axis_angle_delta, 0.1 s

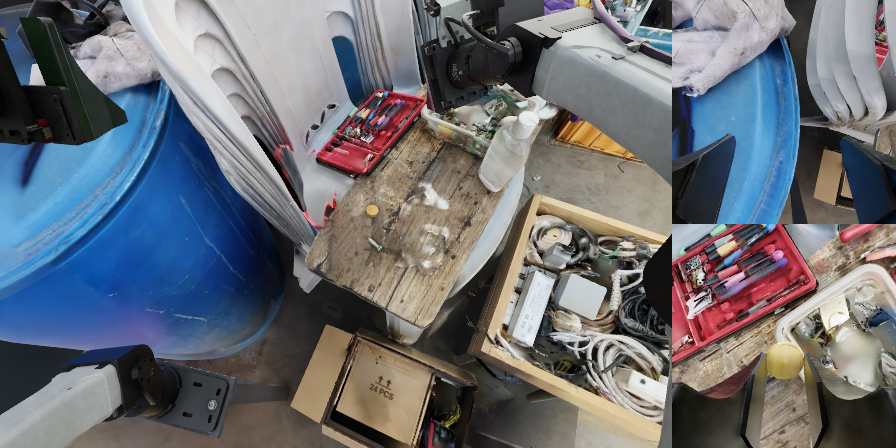R 531 -36 115, 59 41 -69, 57 -82 -1, 30. L 276 364 305, 82 1 -57, 2 -100 0, 87. Camera 62 0 558, 42 18 -89, 20 -97 -10

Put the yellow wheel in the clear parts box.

right position: 4.4 -2.2 0.1; rotation: 0.17 -0.34 -0.92 10.6; gripper: 0.0
left position: 0.0 0.0 0.0; rotation: 0.06 -0.79 -0.61 0.1
